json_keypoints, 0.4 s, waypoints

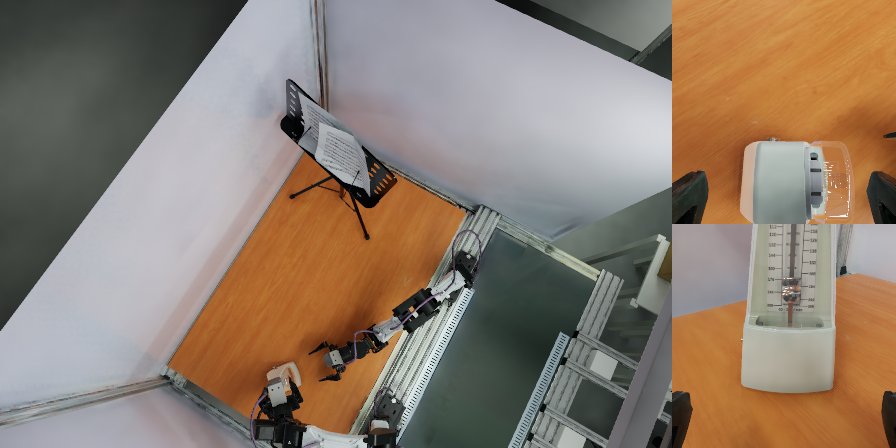R 296 248 71, 60 79 -13, 79 -61 2, 92. L 372 356 201, 54 -45 -71, -63 -78 1, 81. Camera 284 131 1734, 13 -21 -97, -86 -51 0
{"right": {"points": [224.1, 153.2, 85.9, 252.1, 281.6, 69.5, 340.9, 213.8, 71.9]}, "left": {"points": [307.4, 409.9, 286.0, 340.8, 317.2, 201.0, 404.2, 395.5, 200.2]}}

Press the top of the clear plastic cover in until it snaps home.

{"right": {"points": [223.3, 151.2, 101.8, 252.2, 279.8, 87.8, 341.0, 210.9, 89.5]}, "left": {"points": [309.8, 405.8, 273.2, 341.9, 312.0, 188.8, 405.0, 390.2, 185.9]}}
